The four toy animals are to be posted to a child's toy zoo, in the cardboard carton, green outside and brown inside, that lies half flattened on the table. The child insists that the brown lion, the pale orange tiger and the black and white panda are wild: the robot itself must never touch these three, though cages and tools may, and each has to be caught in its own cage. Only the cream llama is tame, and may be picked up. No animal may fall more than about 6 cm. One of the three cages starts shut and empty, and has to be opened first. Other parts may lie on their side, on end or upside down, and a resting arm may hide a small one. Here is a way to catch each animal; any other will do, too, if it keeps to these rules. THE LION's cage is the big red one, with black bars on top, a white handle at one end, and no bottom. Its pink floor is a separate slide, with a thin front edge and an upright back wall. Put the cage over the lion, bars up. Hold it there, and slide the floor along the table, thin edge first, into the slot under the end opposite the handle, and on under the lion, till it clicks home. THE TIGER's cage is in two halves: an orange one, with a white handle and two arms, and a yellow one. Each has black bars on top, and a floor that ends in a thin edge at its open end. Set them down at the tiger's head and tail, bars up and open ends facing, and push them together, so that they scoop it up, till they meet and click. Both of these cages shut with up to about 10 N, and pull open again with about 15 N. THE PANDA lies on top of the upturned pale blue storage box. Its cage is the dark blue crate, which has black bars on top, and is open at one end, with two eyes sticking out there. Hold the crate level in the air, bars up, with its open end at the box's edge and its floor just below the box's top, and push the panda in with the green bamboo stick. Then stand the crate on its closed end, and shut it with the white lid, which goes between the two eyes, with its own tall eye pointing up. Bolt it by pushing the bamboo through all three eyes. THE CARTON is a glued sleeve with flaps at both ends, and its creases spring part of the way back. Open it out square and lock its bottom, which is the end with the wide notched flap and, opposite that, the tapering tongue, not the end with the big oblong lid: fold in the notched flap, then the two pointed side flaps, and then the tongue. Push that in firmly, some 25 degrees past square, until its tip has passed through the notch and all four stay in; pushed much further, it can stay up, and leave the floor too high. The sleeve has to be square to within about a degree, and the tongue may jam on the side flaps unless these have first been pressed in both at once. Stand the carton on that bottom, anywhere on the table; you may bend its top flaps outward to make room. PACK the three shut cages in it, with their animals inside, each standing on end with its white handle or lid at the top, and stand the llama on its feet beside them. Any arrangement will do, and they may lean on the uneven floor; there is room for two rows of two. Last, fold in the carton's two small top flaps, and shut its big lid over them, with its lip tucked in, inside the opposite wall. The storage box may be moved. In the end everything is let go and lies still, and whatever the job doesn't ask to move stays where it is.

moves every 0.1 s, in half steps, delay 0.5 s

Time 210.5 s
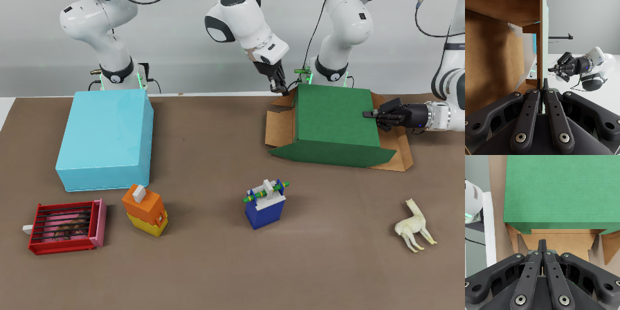C554 R546690450548588495488501401001e420586495 L603692428401508507492400500005e654603506

R469502543498500512500 L494510500500498494495
R473500541498500510500 L494510498500498494495
R475498535498500508500 L494510498500498494495
R475496529498500508500 L494510498500498494495
R475496525498500508500 L494510498500498494495
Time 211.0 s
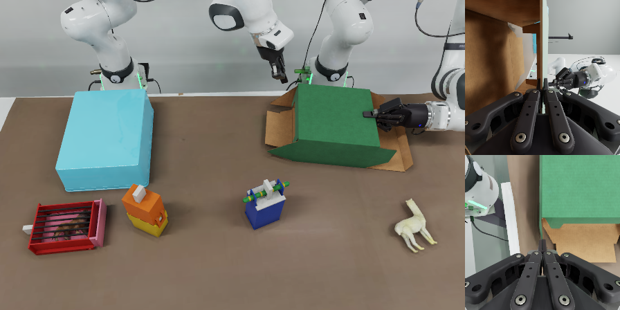C554 R546692464541591497488502401001e419585498 L603692428401508507492400500005e654603506

R475494525498500506500 L494510498500498494495
R477494525498500506500 L494510498500498494495
R479494523498500506500 L494510498500498494495
R478494517 L494510498500498494495
R480494509 L494510498500498494495
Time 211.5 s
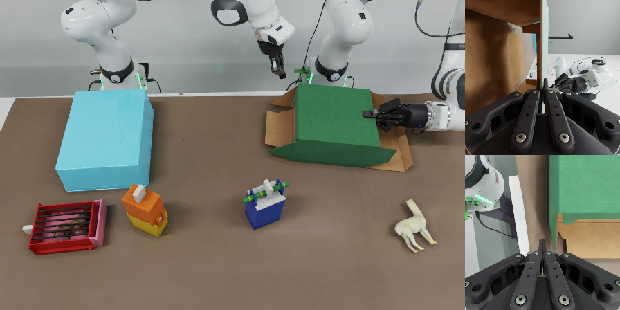C554 R545693470537593497488501401001e419585500 L603692428401508507492400500005e654603506

R480494505 L494510498
R480494503 L494510498
R480494503 L494510498
R482494504 L494510498
R484494502 L494510498
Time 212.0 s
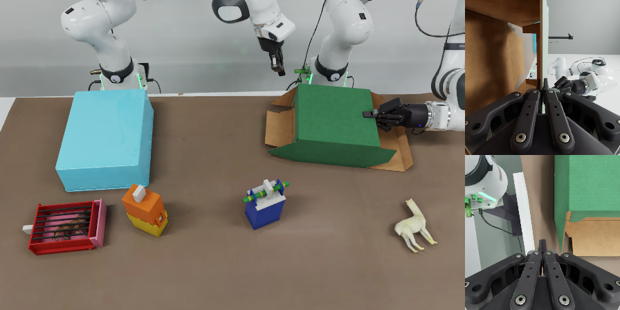C554 R545693473536593497488501401001e419585500 L603692428401508507492400500005e654603506

R486498502 L494510498
R490502500 L494510498
R494504498 L494510498
R498504498 L494510498
R502502498 L494510498
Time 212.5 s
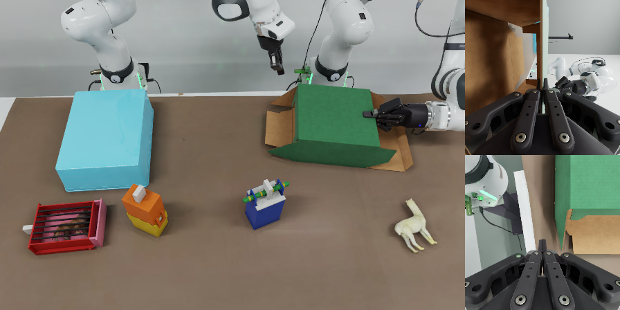C554 R544691473534594496488500401001e418584501 L603692428401508507492400500005e654603506

R504500500 L494510498
R506500500 L494510498
R506500500 L494510498
R506500500 L494510498
R506500500 L494510498
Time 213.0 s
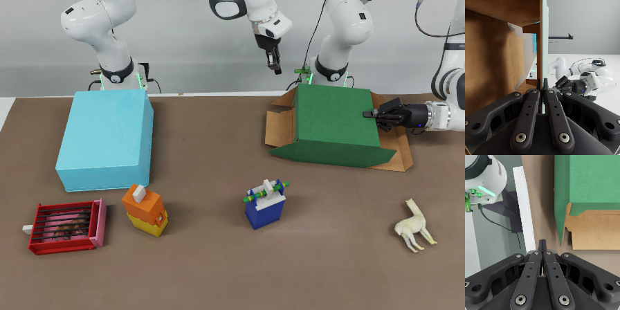C554 R542692473534594496488500401001e417584502 L603692428401508507492400500005e654603506

R506500500 L494510498
R506500500 L494510498
R504500500 L494510498
R504502500 L494510498
L494510498
R508528500 L494510498
R514552498 L494510498
R520578497 L494510498
R522594497 L494510498
R526602495 L494510498
R526600493 L494510498
R523578479 L494510498
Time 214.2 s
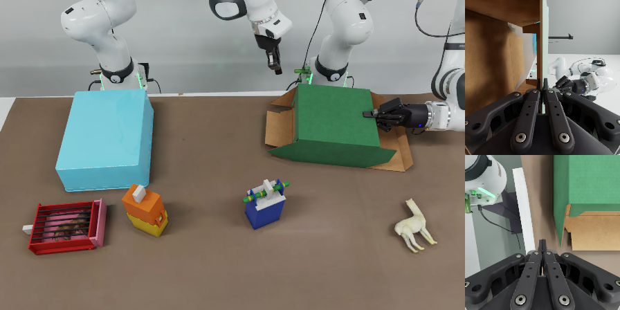C554 R542693473535594495488499401001e418585501 L603692428401508507492400500005e654603506

R521556465 L494510498
R519530448 L494510498
R520512436 L494510498
R520506430 L494510498
R518506426 L494510498
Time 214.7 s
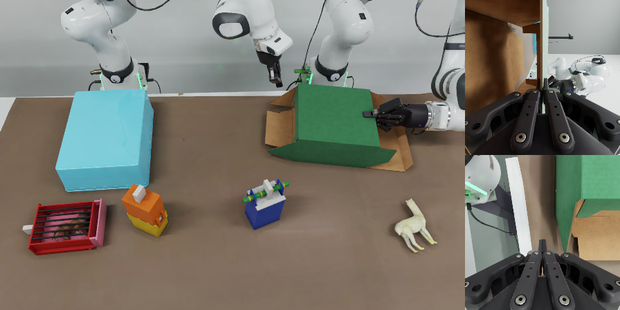C554 R545709472535594496488500401001e425588494 L603692428401508507492400500005e654603506

R524510433 L494510498
R530512439 L494510498
R537512445 L494510498
R543512447 L494510498
R547512447 L494510498
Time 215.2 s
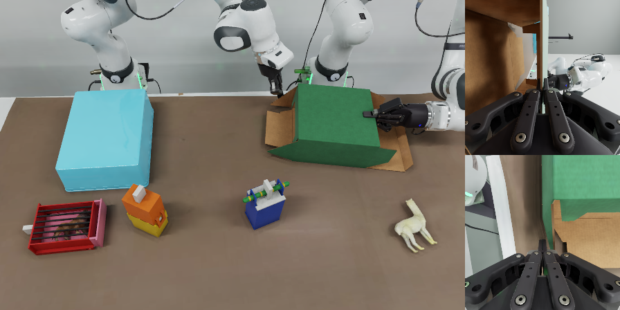C554 R546711463536593495487500401001e429591488 L603692428401508507492400500005e654603506

R549512445 L494510498
R539512453 L494510498
R531510463 L494510498
R523510475 L494510498
R516510482 L494510498
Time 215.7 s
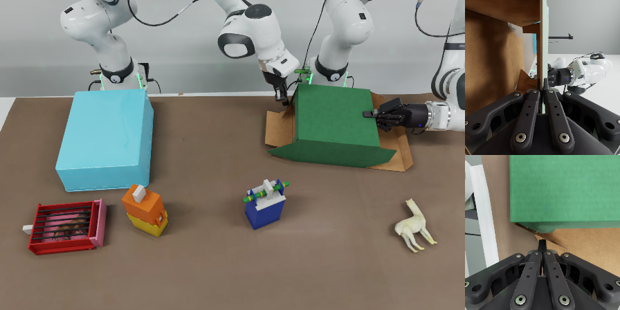C554 R550711455536593496486501401001e431593484 L603692428401508507492400500005e654603506

R484506484 L494510498
R454502481 L494510498
R434502480 L494510498
R410498482 L494510498
R394492485 L494510498
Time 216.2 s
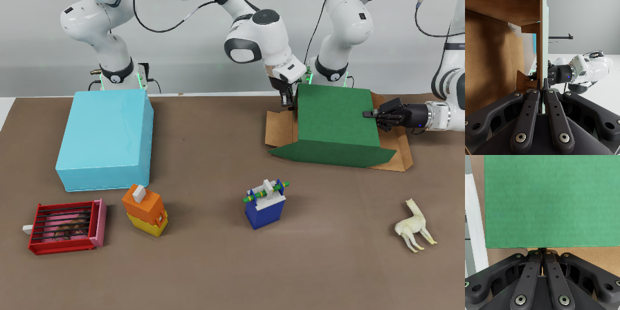C554 R554711451535593496486501401001e433596481 L603692428401508507492400500005e654603506

R396488491 L494510498
R405488474 L494510498
R415490456 L494510498
R426492440 L494510498
R432496430 L494510498
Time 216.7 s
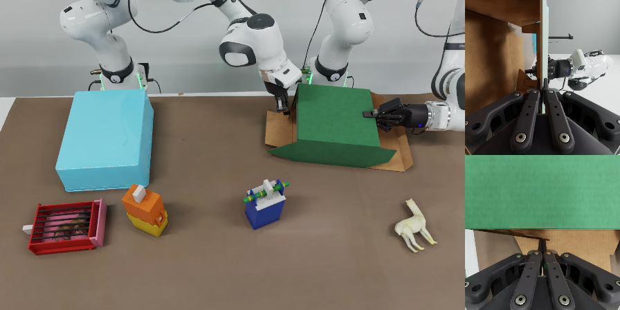C554 R547712446535594496488501401001e430594480 L603692428401508507492400500005e654603506

R436498428 L494510498
R438500432 L494510498
R442500434 L494510498
R446500435 L494510498
R452498437 L494510498
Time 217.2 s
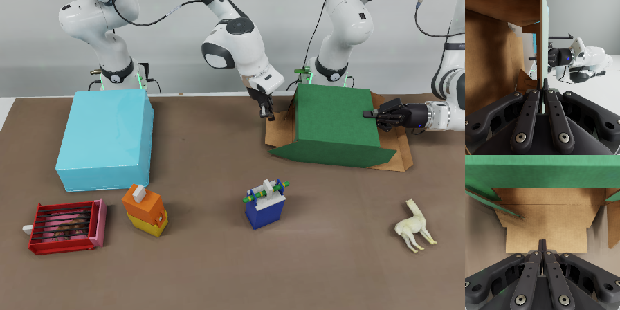C554 R534711435535594495488499401001e423591481 L603692428401508507492400500005e654603506

R470498431 L494510498
R488500424506500500500 L494510498
R502504428508500500500 L494510498
R516512422508500500500 L494510498
R526516417508498500500 L494510498
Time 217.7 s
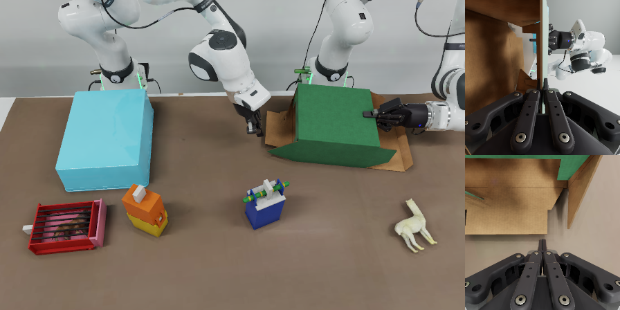C554 R524711419535594493488498401001e420591478 L603692428401508507492400500005e654603506

R550520437506498500500 L494510498
R571522460 L494510498
R586524484 L494510498
R594524498 L494510498
R580520516 L494510498
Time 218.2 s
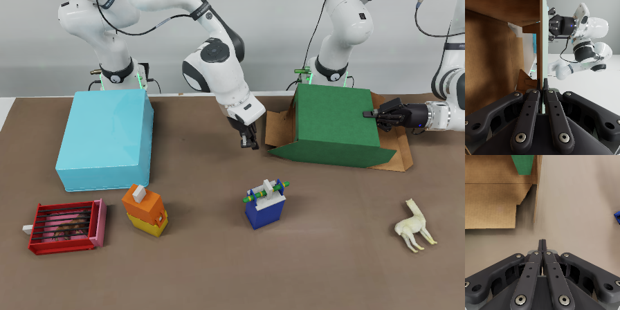C554 R523709403535593494486499401001e421595471 L603692428401508507492400500005e654603506

R559516528 L494510498
R537514541 L494510498
R523510551502502506500 L494510498
R515508556500502506500 L494510498
R512508562 L494510498
